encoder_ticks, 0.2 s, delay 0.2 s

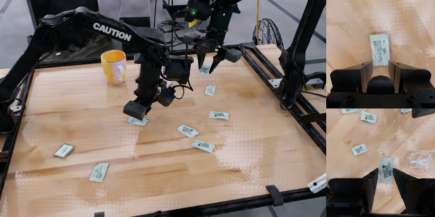R joints -13 85 64 -57 -5 -59, 53 -171 119, -3 21 -98, 69 71 13, 32. L joints -6 135 111 -75 -4 28, -39 47 32, 8 14 -99, 82 -57 -1, 23. Camera -758 120 616, 78 -15 -61, -18 -98 0
1905,3019,2772,1400,1991,1378,32,1979,3582,3306,1194,2006,2365,23

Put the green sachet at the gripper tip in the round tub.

1849,3234,3035,1360,2015,1458,18,1979,3582,3306,1194,2006,2365,24
